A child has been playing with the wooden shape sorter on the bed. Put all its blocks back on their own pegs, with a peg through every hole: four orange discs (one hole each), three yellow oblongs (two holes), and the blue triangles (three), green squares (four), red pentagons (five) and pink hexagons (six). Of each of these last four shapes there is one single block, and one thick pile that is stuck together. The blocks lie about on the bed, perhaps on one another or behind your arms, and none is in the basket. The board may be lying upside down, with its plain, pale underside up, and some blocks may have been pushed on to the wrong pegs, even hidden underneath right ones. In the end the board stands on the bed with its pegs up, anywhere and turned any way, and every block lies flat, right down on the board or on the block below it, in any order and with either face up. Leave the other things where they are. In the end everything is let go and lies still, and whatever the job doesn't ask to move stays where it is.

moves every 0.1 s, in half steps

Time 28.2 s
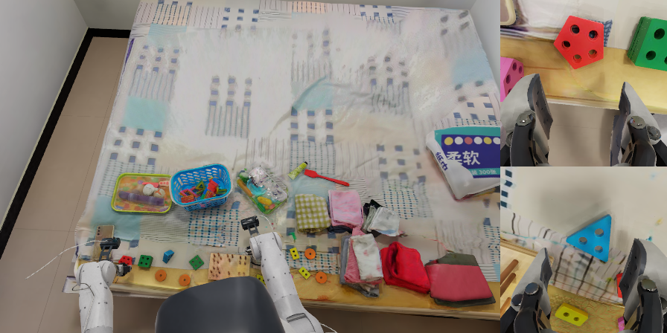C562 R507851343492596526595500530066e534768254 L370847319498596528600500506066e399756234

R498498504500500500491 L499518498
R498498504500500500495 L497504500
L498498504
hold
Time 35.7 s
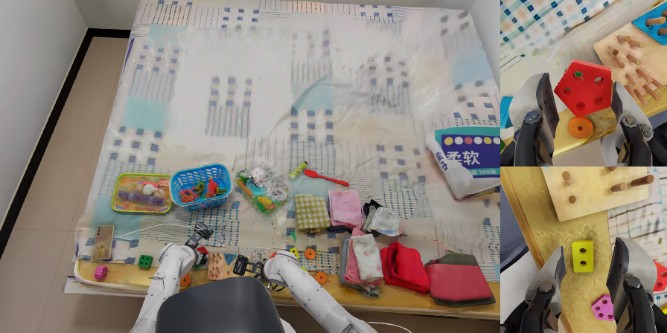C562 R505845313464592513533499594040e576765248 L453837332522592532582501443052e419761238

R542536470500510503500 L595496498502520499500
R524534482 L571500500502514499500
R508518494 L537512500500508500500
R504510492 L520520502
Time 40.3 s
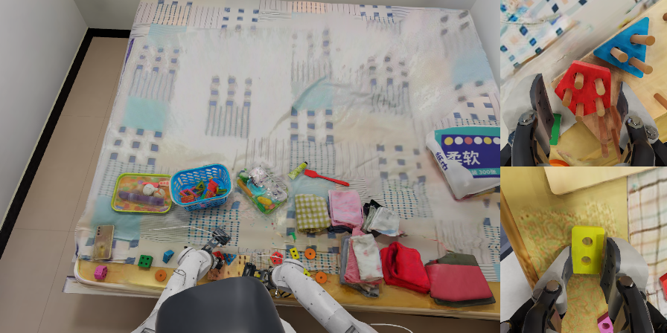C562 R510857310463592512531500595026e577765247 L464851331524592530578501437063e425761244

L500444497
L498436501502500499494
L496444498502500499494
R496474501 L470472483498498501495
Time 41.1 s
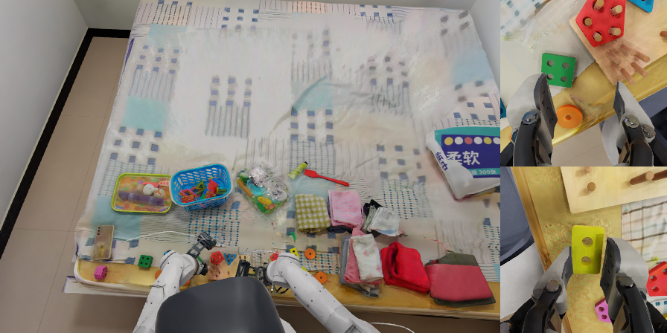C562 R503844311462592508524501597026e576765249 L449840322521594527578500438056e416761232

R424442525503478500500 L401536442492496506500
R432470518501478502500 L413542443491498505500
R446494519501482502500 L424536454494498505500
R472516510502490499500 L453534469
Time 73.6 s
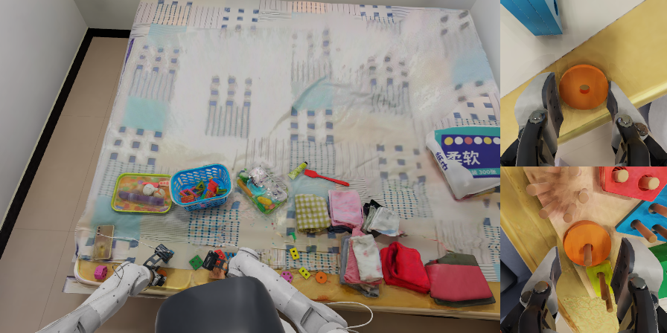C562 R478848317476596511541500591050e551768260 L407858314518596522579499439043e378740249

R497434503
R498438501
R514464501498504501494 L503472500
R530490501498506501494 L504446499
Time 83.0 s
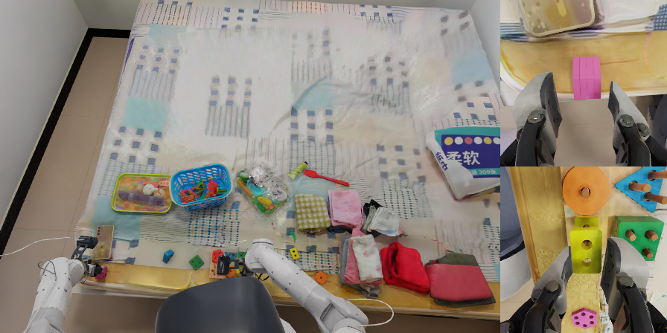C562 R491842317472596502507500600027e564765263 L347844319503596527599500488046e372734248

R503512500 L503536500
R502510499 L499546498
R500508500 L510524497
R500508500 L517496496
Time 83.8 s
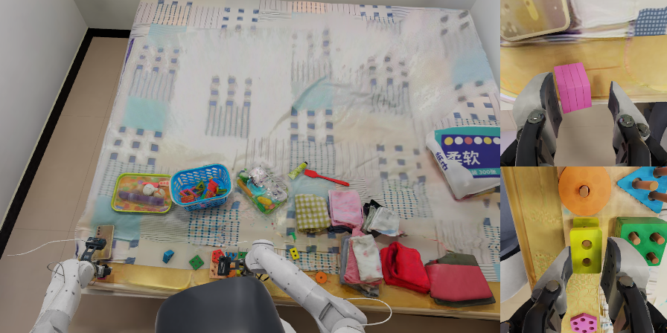C562 R491845317472596502508500600027e564765263 L354847319503596527599501489046e373735245

L530494493
L529496494
L516498494499500498516
L502498496499500498516
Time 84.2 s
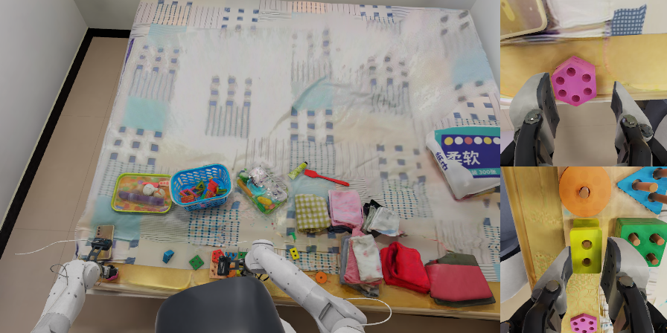C562 R491845317472596502507500600027e564765263 L359847318504596527599500488056e372735243

L495498497500498500510
L496498498
L496500498
L496500498
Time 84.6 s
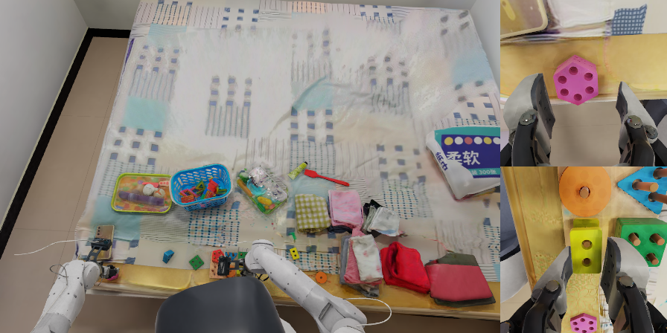C562 R491845317472596502507500600027e564765263 L359846318503596527599500489061e372735243

L496500498
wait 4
L491512492500492500500
L483524486500482500500
R500516500 L491538486500488500500
R500530500 L500544494
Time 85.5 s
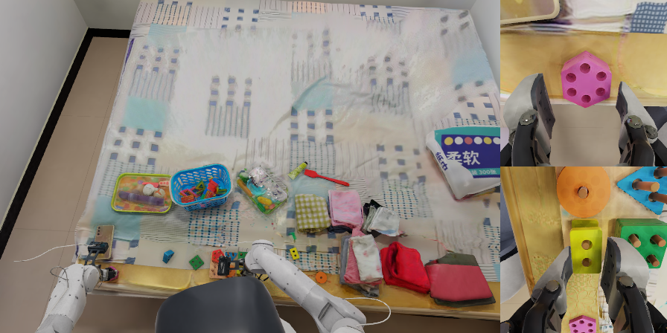C562 R491847317472596502507500600027e563765264 L356852316501596528600500496061e374737243

R500522497500500500514 L503528500499500498494
R502508499500500500507 L501508502499500498494
R500500500 L500498503500500500488
L503498503500500500488
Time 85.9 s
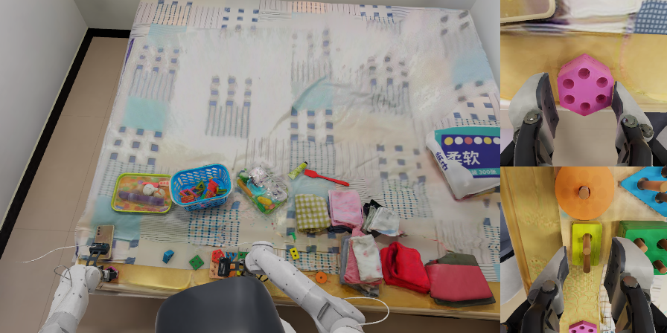C562 R491849317472596502507500600035e563765264 L356854316501596528600500497052e376739245

L501500502500500500488
L501500502500500500488
L501500502500500500494
L501500502500500500494
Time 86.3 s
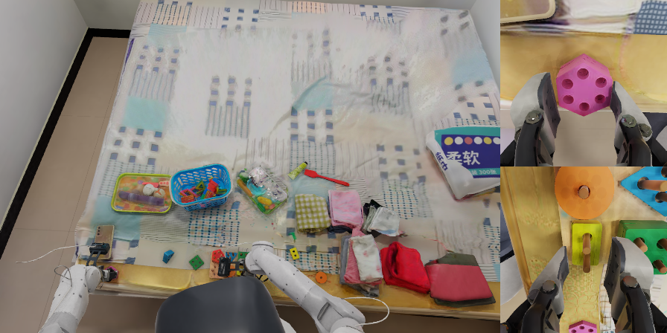C562 R491849317472596502507500600035e563765264 L356854316501596528600500497050e375738245

R499472498 L506476500500500500494
R499446498 L508454501500500500504
R500442503501502502525 L531456503501506502500
R504450502501502502525 L557468502500512500500
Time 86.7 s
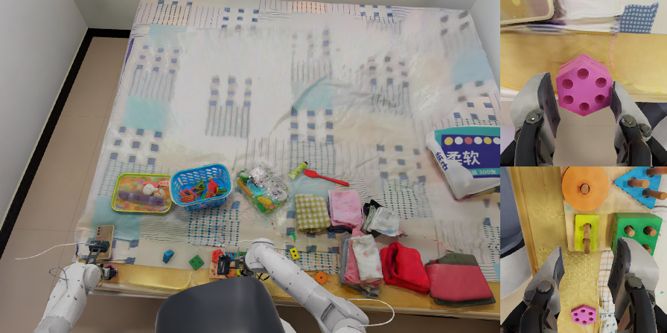C562 R491840317472596502507500600050e566765262 L360847317501596528600501495050e372735241

R523480496498514501515 L599478500499516498500
R539506496498528501500 L618482500500518500500
R575522489499546498500 L638486499500522497500
R593522487500558500500 L639486498500522497500
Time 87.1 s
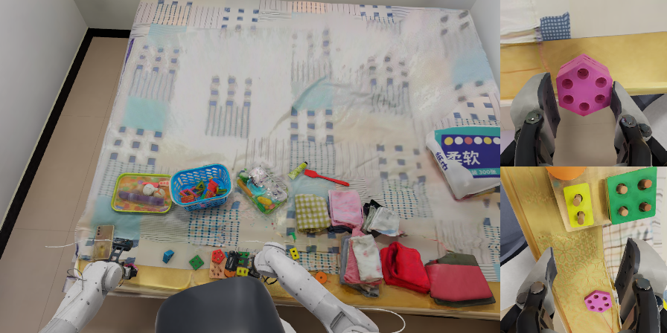C562 R499840317473596508527500596058e571765257 L379843317503596527599501485050e371734238

R608524482499562498500 L645484501500522497500e522528495
R608522482499564498500 L646484500499522498500e528534500
R605522482498564501500 L646482503500520497500
R602522482498562501500 L644482504500520497500
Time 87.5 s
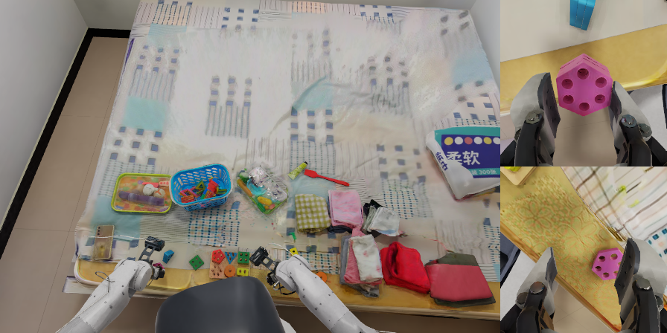C562 R524845314480596520572500570058e581763242 L411840317507596525595501469050e377741239

R586520485499550498500 L643480505500522497500
R568516487499538498500 L643480505502522499500
R538518492498522501500 L643480505502520499500
R519524495498510501500 L644480504500520497500
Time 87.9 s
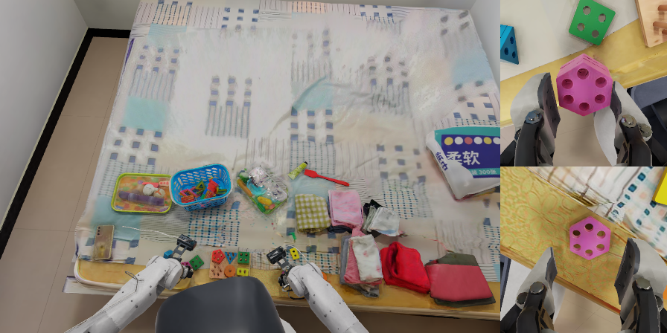C562 R535848313486596524585500552058e584762235 L435837317510596524591501458050e384747244

R507518496 L633482506500520497500e564536530
R503508497 L624488505502520499500e567532527
L596498503500514497500
L572502502502512499500
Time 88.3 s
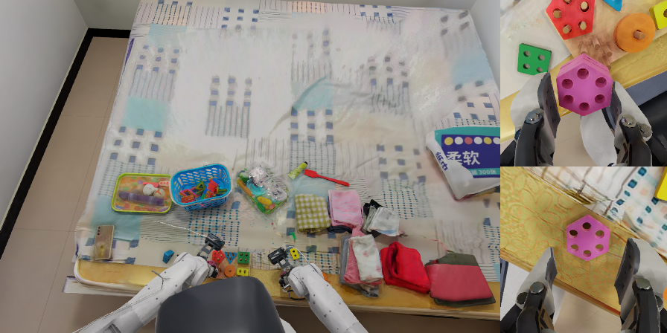C562 R536850312486596523586500551058e583762235 L459835318515596523585499447050e397753250

L537514503501506502500
L521522500
L504516502
L503504500
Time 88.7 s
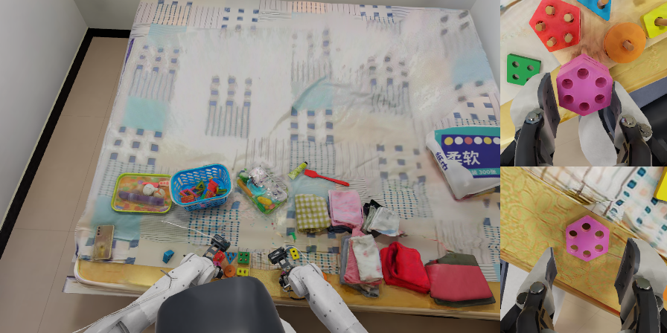C562 R536850312486596523586500550058e583762235 L464839318515596523584500445050e401754251

hold
L504498502
hold
L504498502
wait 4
R502518499 L497504500
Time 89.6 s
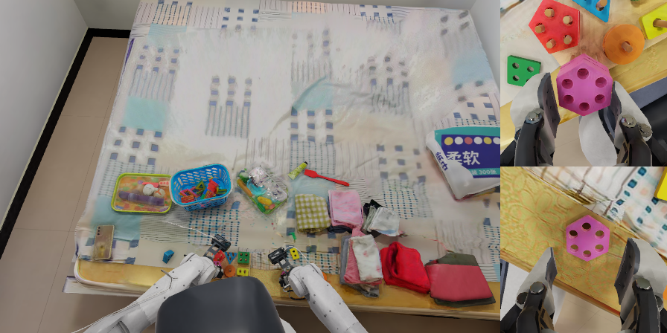C562 R536851312486596523586501550058e583762235 L464838318515596523583500445050e401754252

R502536499 L497508500
R502538499 L496512498
R500532500 L499510496
R500516503502500499494 L499510496
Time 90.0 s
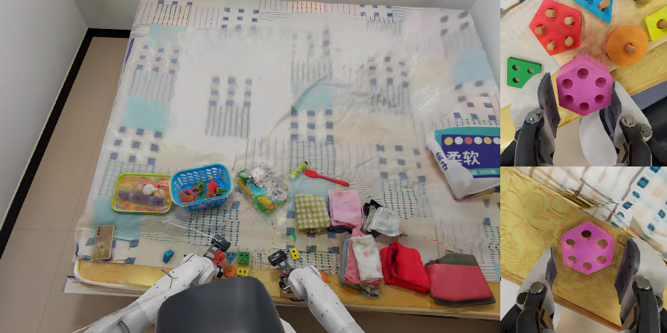C562 R536857312485596523587501550058e581763236 L464840319515596524583501445050e401754252

R501504502500498497494 L499510496
R500500503502498499488 L499510496
R498500501500500500488 L500510497
R500500500500500500488 L500510497
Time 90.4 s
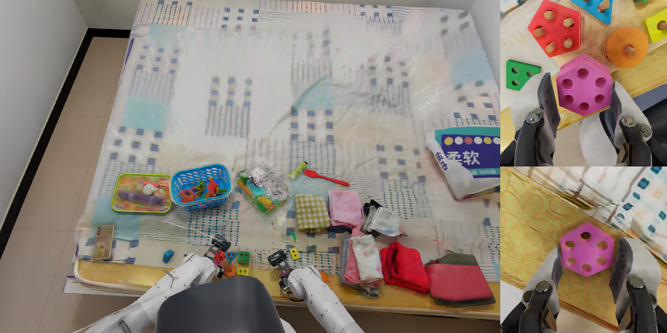C562 R536858312486596524586500550046e581763236 L465840319515596524583501445050e402754252

R500500500500500500488 L496510495
R500500500500500500494 L495510494
R500500500500500500494 L494508492
R500500500500500500494 L494508492
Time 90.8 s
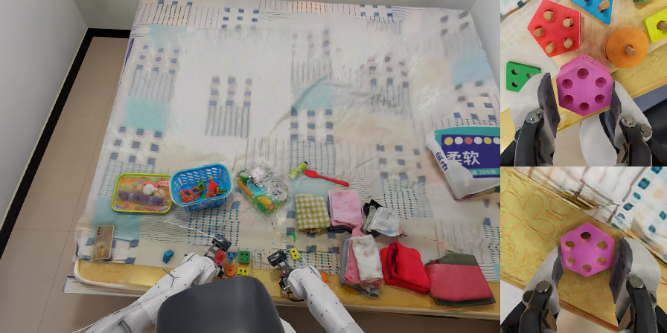C562 R536858312486596524586500550046e581763236 L465840319516596524583500444050e402754252

R500500500500500500504 L494508492
L494508492
L494508492
L494508492
L494508492
L494508492
L494508492
L494508492
L494500492
L494490492
L497490497
L501496502502498499500
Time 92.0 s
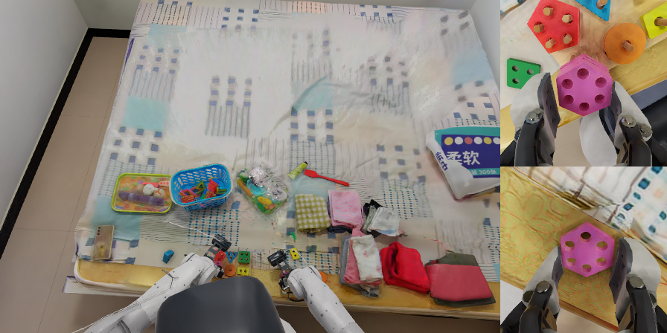C562 R536858312486596524586501550046e581763236 L465839319515596524583500444050e401754252

L498502501
L497504500
L496508495
L495510494
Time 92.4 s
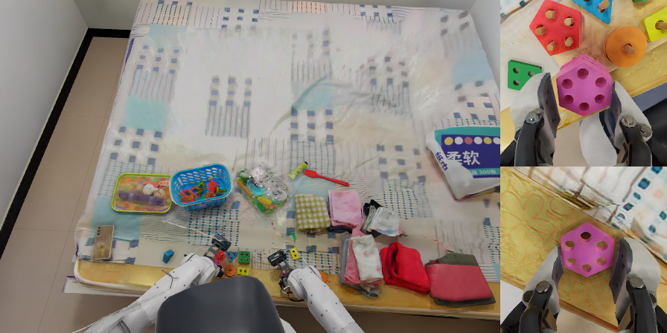C562 R536858312486596524586501550046e581763236 L465840319516596525583501445050e401754252

L496510495
L496508498
L500506497
L503506495
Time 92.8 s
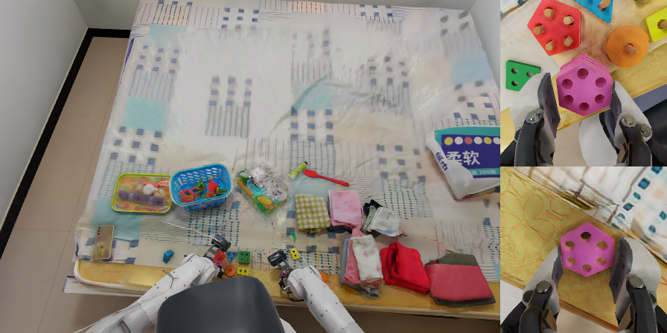C562 R536858312486596524586501550046e581763236 L465841319516596524583500445050e402755251

L500508497
L497510500
L497506500
hold
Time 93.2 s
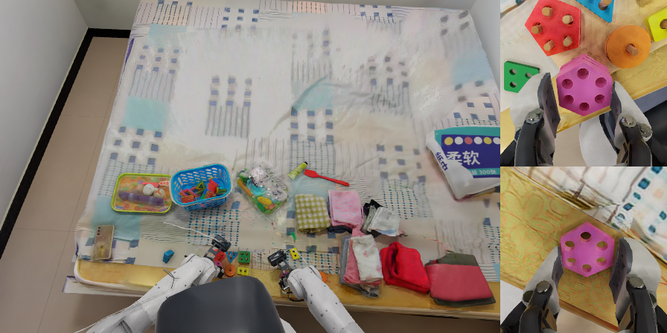C562 R536858312486596524586501550046e581763236 L465842319515596524583501445050e402755252

hold
hold
L500520500
L500540500
L499542498
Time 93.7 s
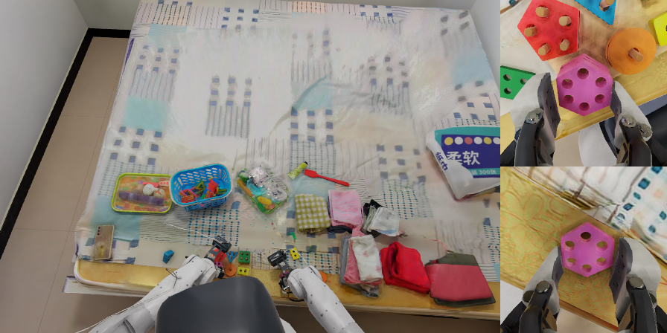C562 R536858312486596524586501550046e581763236 L465847319516596524584500445050e404755252

L497534500
L498518501500500500514
L497506500500500500511
L500500500500500500507
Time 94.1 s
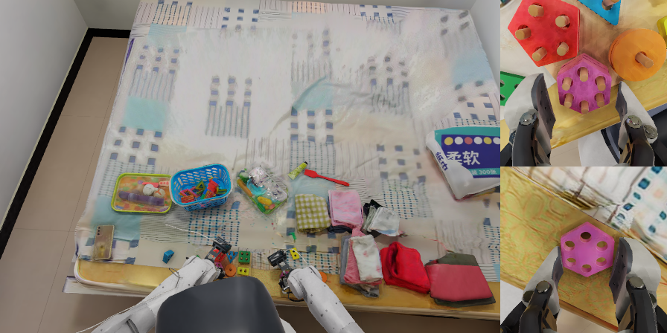C562 R536858312486596524586501550046e581763236 L465850319516596524584500445061e405756252

hold
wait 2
R497476500 L499474498
R493452501 L499446498
R467446507 L497442503
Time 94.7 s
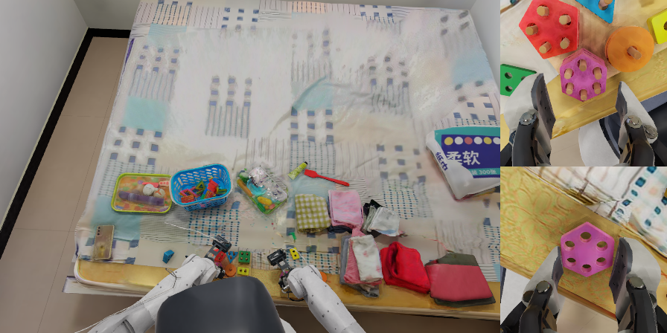C562 R535852312486596523587500550046e581763236 L465843319516596524583500445061e403755252

R445452512 L496450501
R408454515501502502500 L477478507500500500494
R384452517 L462502514500500500494
R375452516503502503500 L424508525501498502488
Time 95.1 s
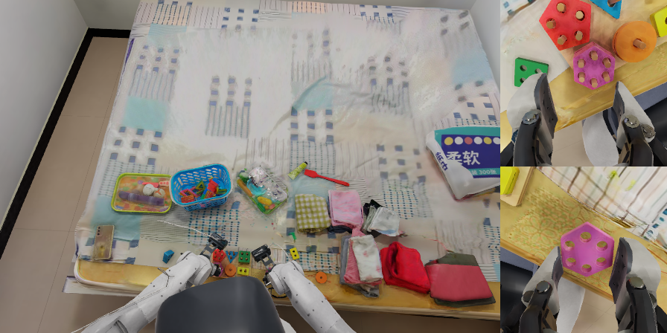C562 R520845313487597523587500549046e574766238 L462839320516596524583500444056e400754252

R385454518 L398504534501498502490
R392468518 L370504541500496503494
R398484515501502502500 L363506545e461478497
R388494513 L361506546e466480500
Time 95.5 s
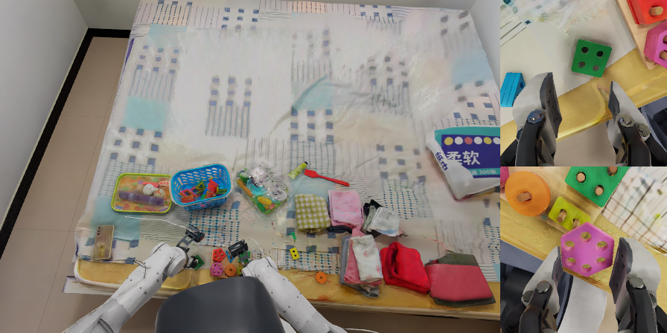C562 R496839316487596524588500547046e558770245 L437840329516596524583500444046e390749251

R372496516500502500500 L366506542498496501500
R375496516 L388506534
R387498514500502500500 L408502530
R414502512 L446508517
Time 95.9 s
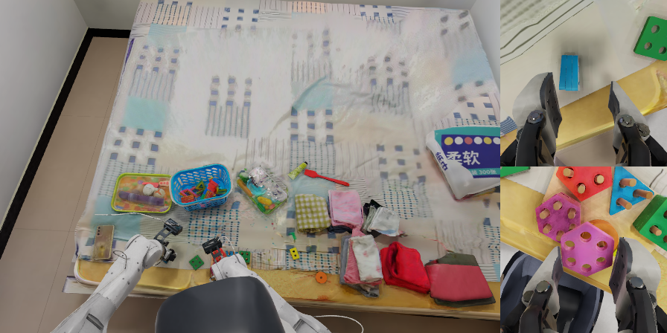C562 R472839319488596524589500545046e540769253 L417841335516596523584499445046e386745253

R434504509 L467512510
R467514507 L487508503
R485520504 L497504500
R497514503
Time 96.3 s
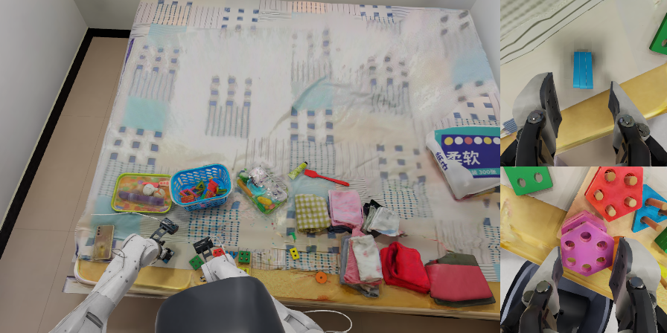C562 R466842320488596524589500545046e533768255 L414843336515596523584500446046e386745254

R496502501
R495496504
R498498504
R498498504
R498498504
R498496504
R497496503
R497496503
R497496503
R497496503
R500496503
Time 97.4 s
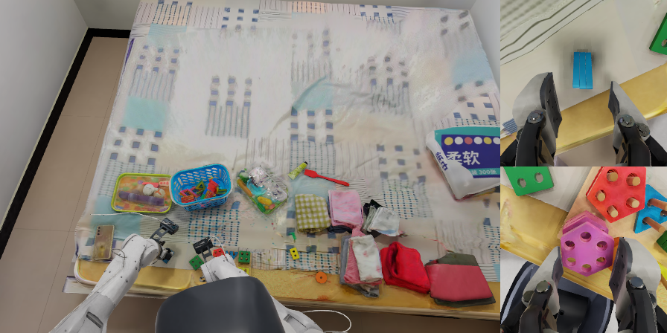C562 R465842320488596524589500545046e533768255 L414843336515596523584500446046e386745254

hold
hold
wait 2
R501506502500504500500
R501512502
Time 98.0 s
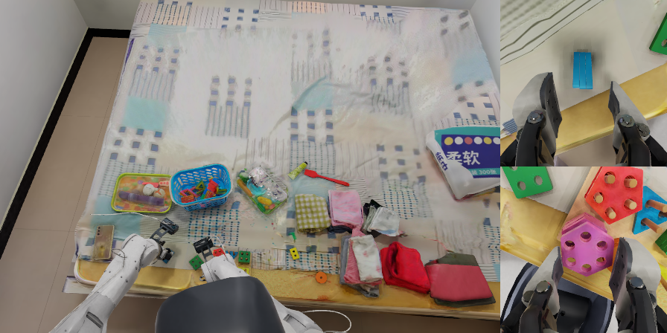C562 R466842320488596525590500544046e532768255 L414843336515596523584500446046e386745254

R500512497
R502510496
R499510496
R500512494
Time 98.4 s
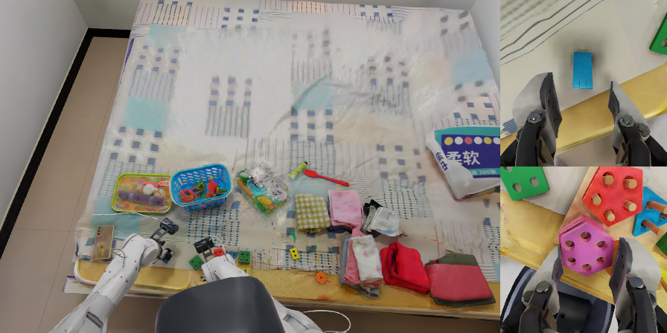C562 R466844321488596525590500544046e532768255 L414843336515596523584500446046e386745254

R499510496
R497512497
R499512496
R502512493
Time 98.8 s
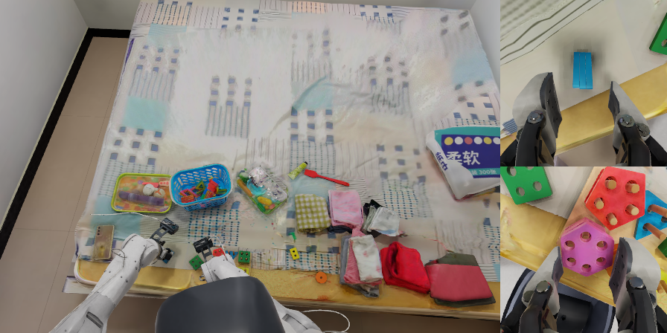C562 R465844321487596526590500544046e531767255 L414843336515596523584500446046e386745254

R504510492
R505510491
R505510491
R504510492
R504510492
R505510491
R505510491
R504510492
R504510492
R505510491
R505510491
R504502492
R504492492
R503492495500502500500
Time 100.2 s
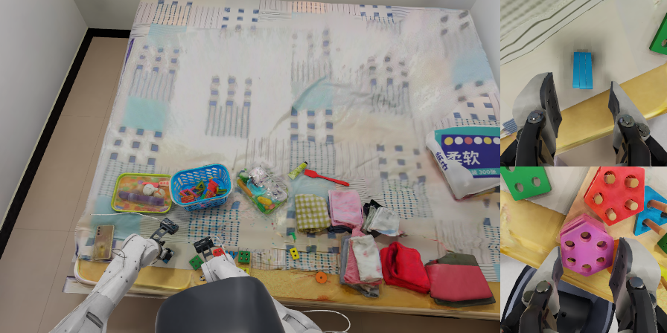C562 R465843321488596525590500543046e532768255 L414843336515596523584500446046e386745254

R500494497
R500502494
R500506497
R502508496
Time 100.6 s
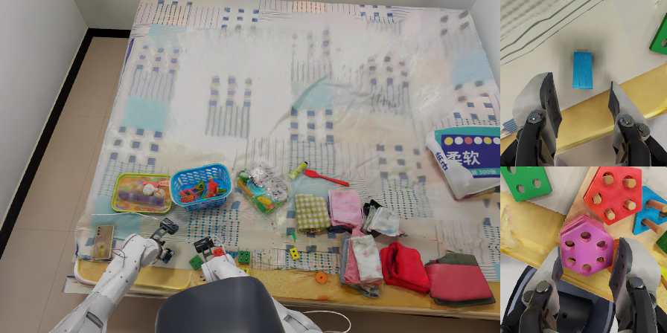C562 R466843321488596525590500543046e532768255 L414843336515596523584500446046e386745254

R502510493
R499510493
R496510493
R499508496
